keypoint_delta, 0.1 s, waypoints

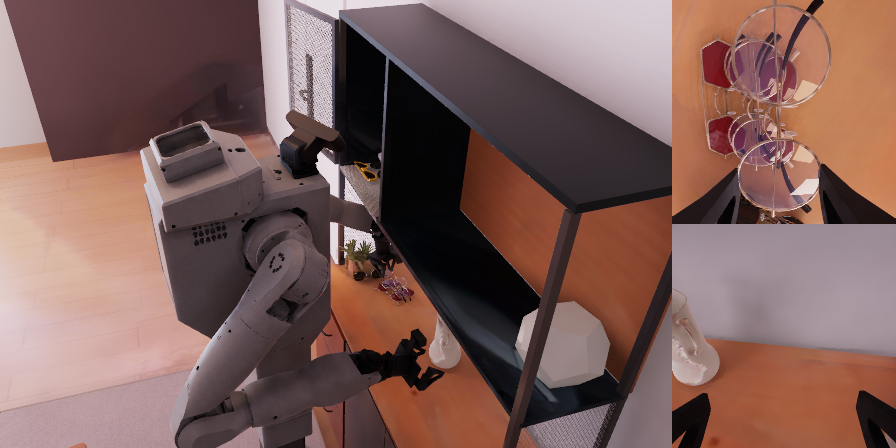R 257 1218 1112, 84 36 40, 43 0 -90, 89. L 189 1414 1743, 15 98 -14, -72 1 -70, 48. Base. Head 17 58. Camera 1521, 0 56 83, 100 0 0

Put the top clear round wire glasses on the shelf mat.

R500500500502500496498500504 L500498496503500503497500497
